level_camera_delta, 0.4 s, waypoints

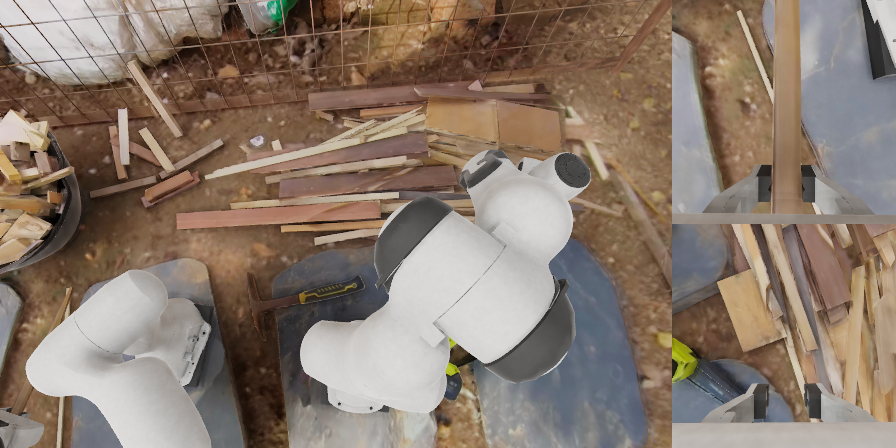R 418 918 244, 1 100 0, 29 0 96, 31. L -725 946 -224, -1 100 0, 96 1 -28, 22. Camera 1098, 0 97 23, 100 0 0

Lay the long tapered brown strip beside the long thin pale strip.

R500500500500500500501 L468585506501453500478
